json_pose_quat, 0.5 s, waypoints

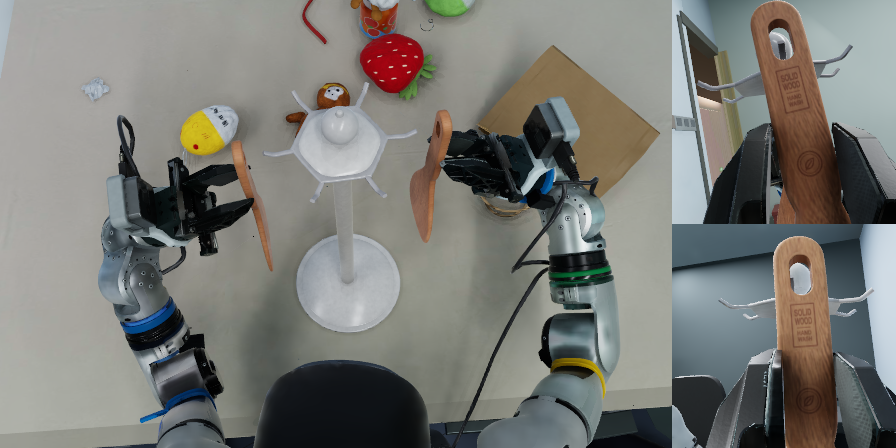R 295 -107 338, -8 79 60, 99 14 -6, 26. L 275 89 338, -3 -81 59, -98 -10 -18, 28. Camera -5 12 869, 40 -2 -91, -8 -100 -2
{"right": {"position": [0.295, -0.107, 0.338], "rotation": [0.684, -0.312, -0.318, -0.578], "gripper": 0.026}, "left": {"position": [0.275, 0.089, 0.338], "rotation": [0.566, 0.276, -0.360, 0.689], "gripper": 0.028}}

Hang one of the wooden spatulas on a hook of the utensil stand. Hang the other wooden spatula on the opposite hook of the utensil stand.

{"right": {"position": [0.286, -0.097, 0.343], "rotation": [0.677, -0.312, -0.319, -0.585], "gripper": 0.000}, "left": {"position": [0.273, 0.081, 0.342], "rotation": [0.566, 0.275, -0.359, 0.689], "gripper": 0.000}}
